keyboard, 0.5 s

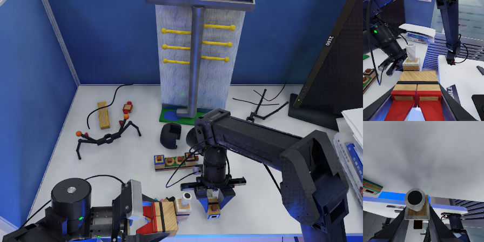R 91 656 252, 1 88 -48, 99 6 13, 31. L -35 533 181, 96 26 14, 17 -12 -98, 63. Camera 703, 1 76 65, 100 -1 0

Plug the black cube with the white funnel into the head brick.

R> d1 f12 s3 e1 l2 x31 L> x41
